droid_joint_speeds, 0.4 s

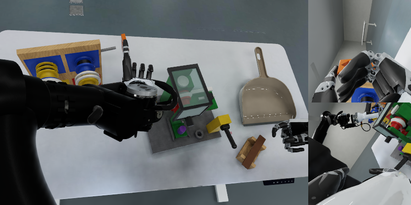R joints 51 -67 1 74 -7 50 -13, 280 -263 225, -6 100 0, 53 3 -85, 37, tips -34 95 198, -37 156 216, -44 110 161, -64 116 153, -85 122 146. L joints -92 17 26 -90 -141 -11 -43, 514 152 244, 95 32 0, 3 -9 -100, 77, tips 37 86 191, 40 193 202, 46 120 151, 68 124 144, 89 128 137. Camera 146 195 762, 39 -19 -90, -7 -98 18

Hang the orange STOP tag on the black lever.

[0.00, 0.00, 0.00, 0.00, 0.00, 0.00, 0.00, 0.62, 0.000, 0.000, 0.000, 0.000, 0.000, 0.000, 0.000, 0.000, 0.000, 0.000, 0.000, 0.000, 0.000, 0.000, 0.000, 0.01, 0.07, 0.13, -0.19, 0.27, -0.02, 0.04, 0.34, 0.000, 0.000, 0.000, 0.000, 0.000, 0.000, 0.000, 0.000, 0.000, 0.000, 0.000, 0.000, 0.000, 0.000, 0.000]
